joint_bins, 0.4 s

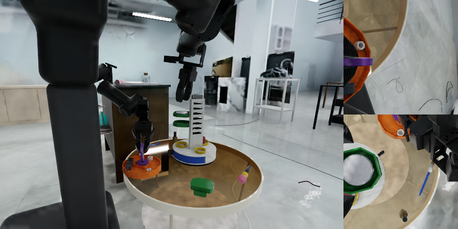R joints -65 -27 81 -100 12 32 83, 403 -6 272, -13 16 -98, 80 60 -1, 70. L joints -12 27 -54 -73 -6 -19 -56, 198 -35 80, -31 -79 -53, -93 38 -1, 10. Camera -2 -698 377, 44 87 -21, 89 -45 1

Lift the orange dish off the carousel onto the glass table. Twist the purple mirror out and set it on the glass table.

129 129 129 129 128 127 126 190 128 128 128 127 128 130 128 81
